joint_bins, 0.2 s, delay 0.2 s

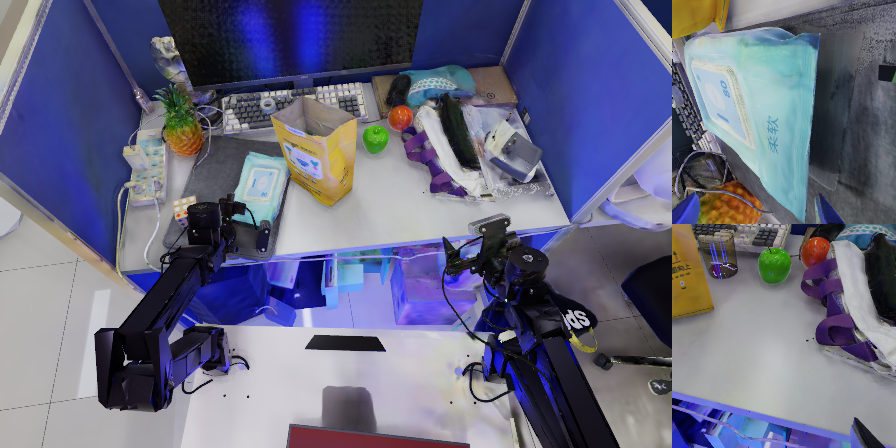R joints 10 23 19 -15 -11 -4, 245 -228 180, 87 34 -35, 36 -93 -1, 84. L joints -1 61 26 -2 7 103, 320 284 108, 77 -12 -63, -60 22 -77, 52. Camera -167 28 949, 49 2 -87, 3 -100 -1

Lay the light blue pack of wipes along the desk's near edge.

127 128 128 128 127 128 246 125 152 114 170 126 125 149
